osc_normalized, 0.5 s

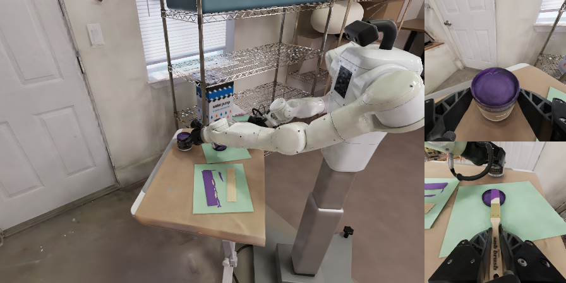R 381 -196 19, 71 13 -69, 17 -98 0, 13. L 649 -150 43, 76 -41 -50, -48 -88 0, 73. Camera 386 803 666, 11 -83 -54, -99 -13 0

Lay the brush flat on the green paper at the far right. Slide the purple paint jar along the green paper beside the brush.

[0.094, 0.001, 0.140, 0.001, 0.003, 0.002, 1.00, -0.018, 0.062, 0.056, 0.000, 0.001, 0.003, -0.28]
